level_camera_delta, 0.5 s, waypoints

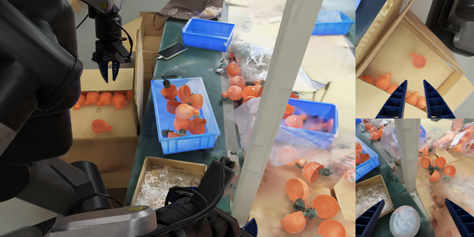R 91 515 318, 51 59 63, 78 0 -62, 102. L -251 648 942, -9 98 -20, -68 -21 -70, 26. Camera 774, 0 67 74, 100 0 0

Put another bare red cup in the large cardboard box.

L545433524507475495501
